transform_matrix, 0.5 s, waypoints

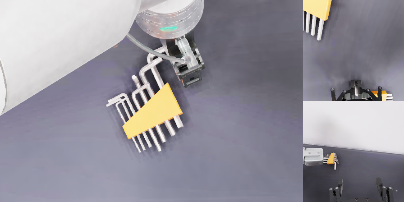R 459 -222 157, 80 14 -58, 17 -99 -1, 70. L 466 20 10, 0 0 -100, -91 -41 0, 5. Camera 303 -1 718, 15 6 -99, 0 -100 -6
right matrix: 0.569 0.169 0.805 0.459 0.090 -0.986 0.143 -0.222 0.817 -0.009 -0.576 0.157; gripper: 0.070
left matrix: 0.410 -0.912 0.001 0.466 -0.912 -0.410 -0.003 0.020 0.003 0.000 -1.000 0.010; gripper: 0.005

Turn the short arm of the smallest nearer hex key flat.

left matrix: 0.141 -0.990 0.003 0.451 -0.990 -0.141 -0.005 0.020 0.005 -0.002 -1.000 0.011; gripper: 0.000
